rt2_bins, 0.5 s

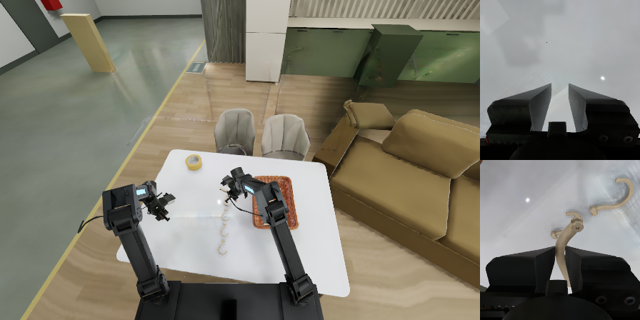R 474 5 109, 26 30 -92, -74 67 1, 11. L 335 374 119, -2 0 -100, 62 78 -1, 21. Camera -90 -53 1052, 66 2 -75, 1 -100 -1

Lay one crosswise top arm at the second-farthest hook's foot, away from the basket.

0 126 171 118 128 129 160 255 128 128 128 128 128 128 191
